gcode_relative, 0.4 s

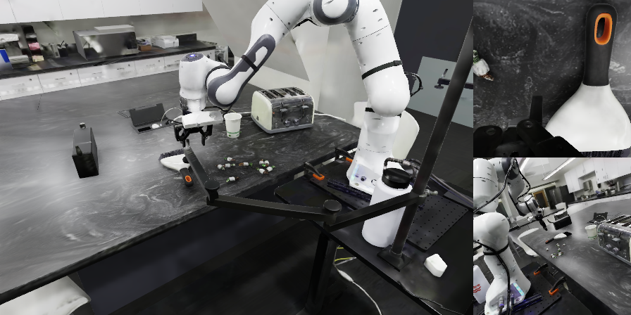R 472 -454 160, -1 -14 -99, 97 -24 2, 71. Camera 941 449 710, -51 -69 -52, -80 60 0

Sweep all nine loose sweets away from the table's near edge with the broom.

G91 G1 X14.2 Y-3.9 Z-35.9 A-0.9 B0.9 C-0.1 S70.4
